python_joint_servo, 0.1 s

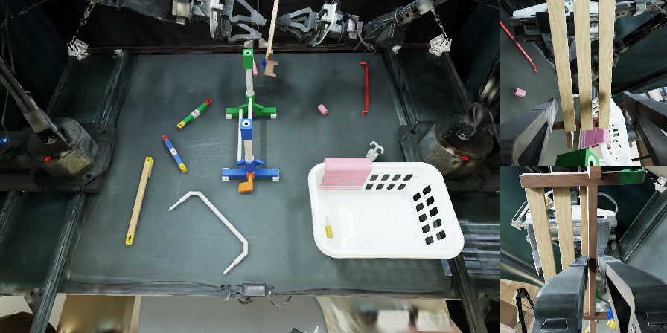R joints -51 14 40 -47 -75 85, 246 -56 230, 7 98 17, 52 11 -85, 7. L joints 41 8 25 70 -47 -113, 205 -9 243, -6 -98 -17, -51 -11 85, 59. Camera -399 -5 674, 50 2 -87, 1 -100 -2
right.servo_j([-0.893, 0.237, 0.697, -0.822, -1.313, 1.490])
right.gripper.move(0.007)
left.servo_j([0.719, 0.139, 0.438, 1.225, -0.821, -1.969])
left.gripper.move(0.059)

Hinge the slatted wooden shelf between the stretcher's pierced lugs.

right.gripper.move(0.000)
left.servo_j([0.702, 0.160, 0.426, 1.214, -0.812, -1.962])
